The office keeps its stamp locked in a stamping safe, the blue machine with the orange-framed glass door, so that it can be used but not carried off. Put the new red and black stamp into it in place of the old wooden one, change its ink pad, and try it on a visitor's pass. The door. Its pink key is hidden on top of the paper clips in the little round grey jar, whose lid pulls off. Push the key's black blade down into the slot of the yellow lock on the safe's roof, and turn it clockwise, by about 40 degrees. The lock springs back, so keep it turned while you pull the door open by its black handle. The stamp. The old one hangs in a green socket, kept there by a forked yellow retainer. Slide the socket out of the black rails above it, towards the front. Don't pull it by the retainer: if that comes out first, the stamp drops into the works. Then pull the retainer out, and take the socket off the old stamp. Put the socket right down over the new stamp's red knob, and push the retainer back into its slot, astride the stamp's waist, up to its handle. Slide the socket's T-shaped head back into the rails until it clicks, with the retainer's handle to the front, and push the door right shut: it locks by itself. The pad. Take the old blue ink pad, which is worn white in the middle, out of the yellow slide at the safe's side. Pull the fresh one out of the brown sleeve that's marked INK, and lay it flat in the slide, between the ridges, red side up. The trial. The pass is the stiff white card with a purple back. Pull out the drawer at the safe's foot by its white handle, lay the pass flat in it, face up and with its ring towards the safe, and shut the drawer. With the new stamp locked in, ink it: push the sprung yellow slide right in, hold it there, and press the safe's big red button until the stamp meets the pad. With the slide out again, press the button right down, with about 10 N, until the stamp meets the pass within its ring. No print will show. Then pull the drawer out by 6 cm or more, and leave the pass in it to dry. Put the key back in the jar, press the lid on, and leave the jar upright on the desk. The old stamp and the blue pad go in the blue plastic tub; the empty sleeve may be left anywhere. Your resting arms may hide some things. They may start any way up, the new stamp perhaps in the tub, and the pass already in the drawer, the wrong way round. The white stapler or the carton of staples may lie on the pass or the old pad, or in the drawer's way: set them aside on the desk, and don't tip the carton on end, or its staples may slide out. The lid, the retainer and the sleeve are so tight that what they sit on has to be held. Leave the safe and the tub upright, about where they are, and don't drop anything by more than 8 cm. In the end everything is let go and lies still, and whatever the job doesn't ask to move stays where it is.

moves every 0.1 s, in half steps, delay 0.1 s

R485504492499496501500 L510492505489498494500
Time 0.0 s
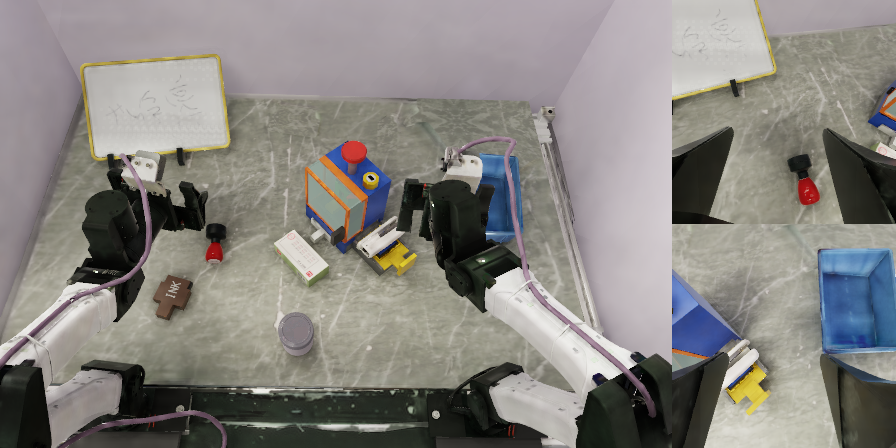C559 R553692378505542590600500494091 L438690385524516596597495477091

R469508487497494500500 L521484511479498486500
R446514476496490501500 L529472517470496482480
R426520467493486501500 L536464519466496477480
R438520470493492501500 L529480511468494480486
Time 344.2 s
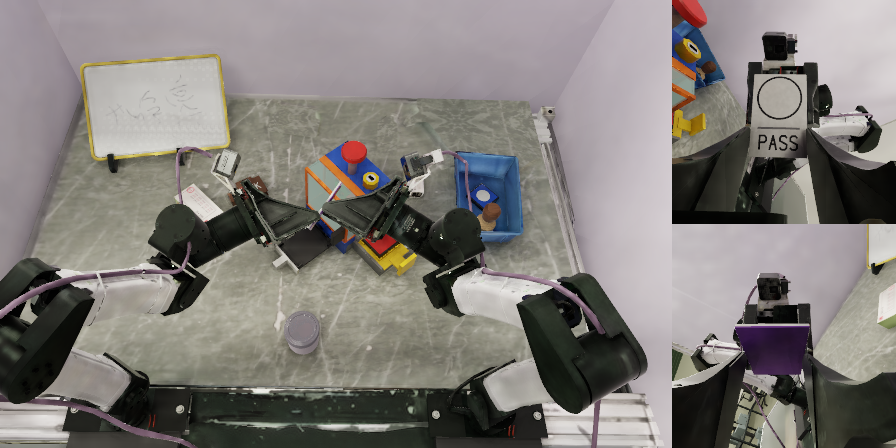C559 R503667362414476546501588547056 L499669359587478544501412452056

hold
R500500500500498500525
R500500500503498500525
R499500499503498500522
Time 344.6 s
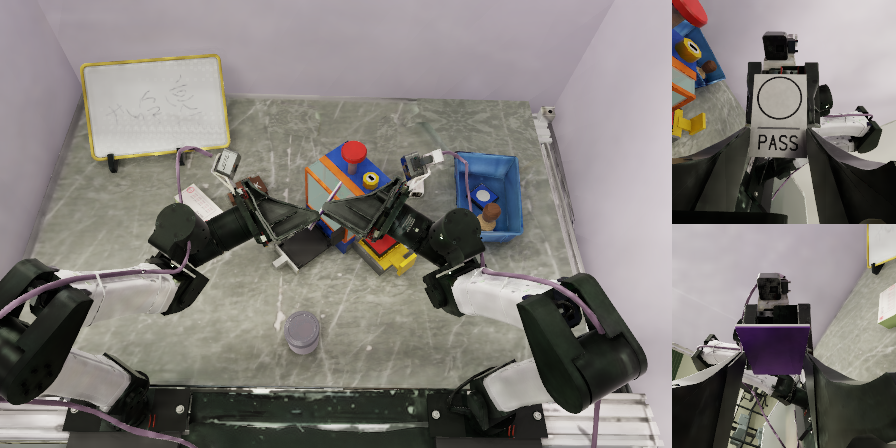C559 R503667362414476546500588547078 L499669359587479544502411454056

hold
L497496497
R499504501 L497496497
R500506503 L499496499
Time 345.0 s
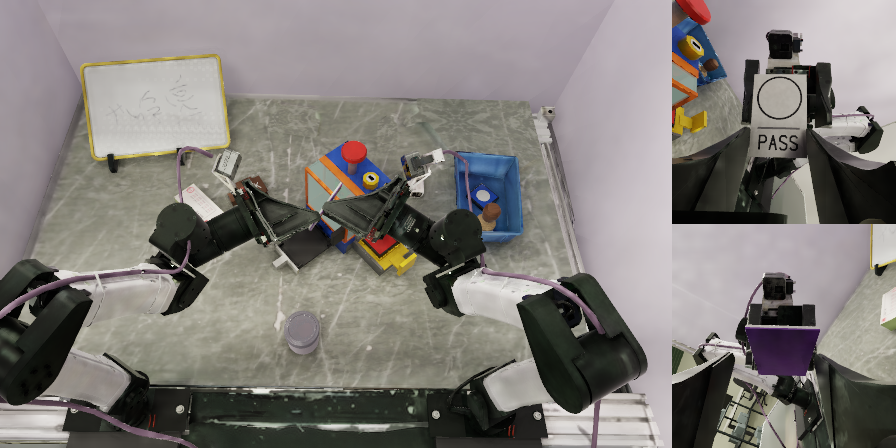C559 R503666361414475545500587549080 L499669359587479544502411454056

R498506504
R498506504
R500504503
hold
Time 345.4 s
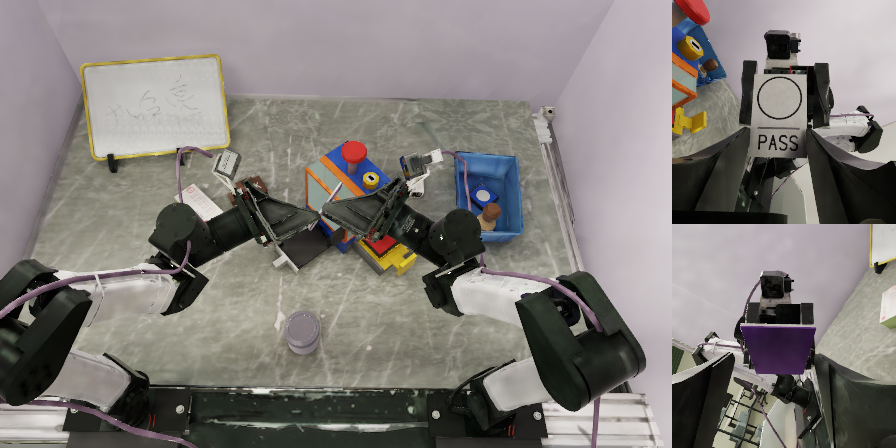C559 R503667361414475545500588548080 L499669359587479544502411454056

R514502495
R529506487
R551514475 L485508492501500501490
R567516463501502499500 L472516487503500503490
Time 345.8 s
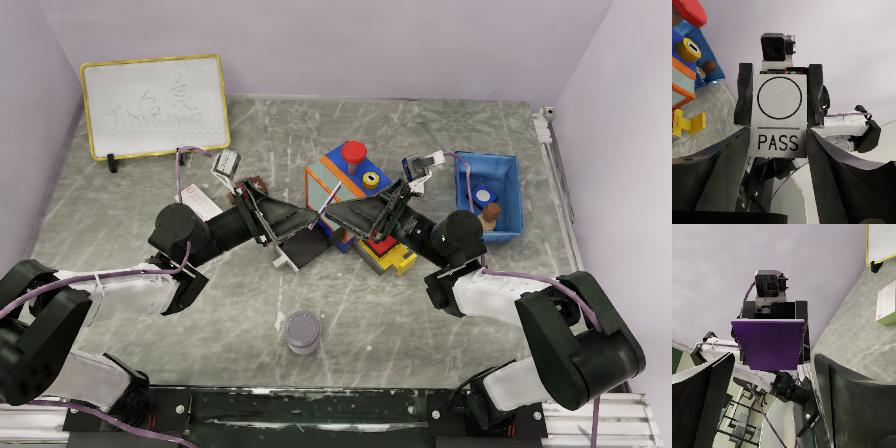C559 R505669361414477546501588547080 L499668359587478544502412453056

R566516469509508492500 L468536489508494517490
R559520481515516484500 L473554495514488530490
R545534499520522474460 L481568503518486540490
R539554513516526464460 L488590514516484550490
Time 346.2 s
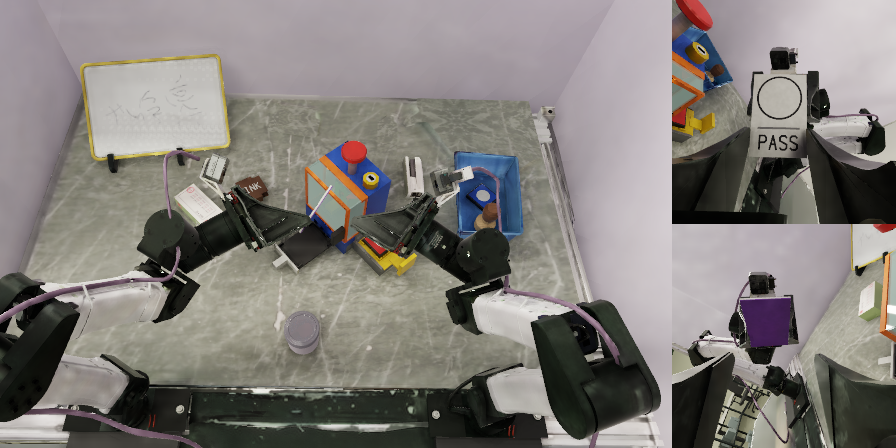C559 R516671358416477550507586551075 L495669357586479546507416446056

R537570523513528458460 L486610523513482556490
R540576529512532454460 L482618530510478558490
R542578532511532450462 L476618533510478558490
R544580533509532448480 L473616533513478559490
